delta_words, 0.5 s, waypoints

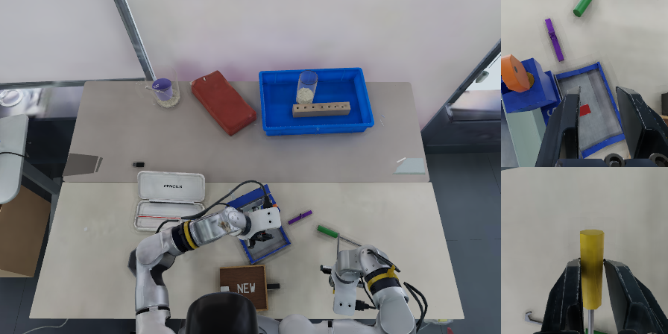R 226 968 108, 1 99 -14, -99 3 14, 16. L 53 901 231, 63 77 8, 13 0 -99, 26. Camera 1039, 0 91 42, 100 0 0

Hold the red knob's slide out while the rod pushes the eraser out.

R right 3 up 3 away 23 tipaway 1 cw 49 tipleft 1 close 16 L right 0 close 1
